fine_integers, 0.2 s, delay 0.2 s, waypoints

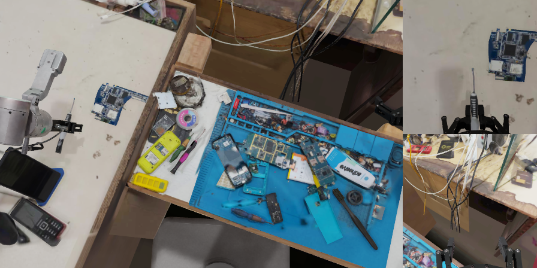R 459 -336 157, 79 21 -58, 27 -96 1, 70. L 400 403 58, 25 -4 -97, -17 -99 0, 12. Camera 155 71 985, 25 1 -97, 4 -100 0
45913,-33632,15700,-26645,-3660,-13791,7000,39991,40302,5777,30825,-2661,3998,1209

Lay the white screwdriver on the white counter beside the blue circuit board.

45913,-33632,15700,-26645,-3660,-13791,7000,39982,40502,5177,30823,-2761,4082,0
